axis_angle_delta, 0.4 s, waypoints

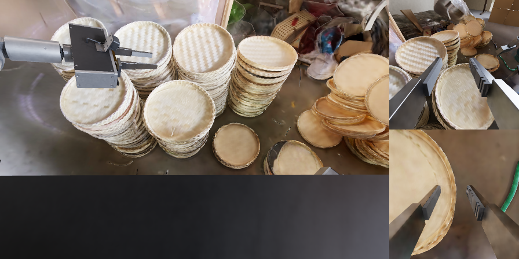R 290 -565 142, 22 -24 -94, -73 -68 0, 38. L 531 117 605, 33 -85 -42, -93 -36 0, 38. Base. Camera 145 0 961, 45 0 -89, 0 -100 0

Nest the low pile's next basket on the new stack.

right position: -0.3 -0.2 -2.3; rotation: 0.36 -0.18 -0.92 0.3; gripper: 0.0
left position: 0.0 0.0 0.0; rotation: -0.39 0.15 0.91 0.3
base: 0.0 0.0 0.1
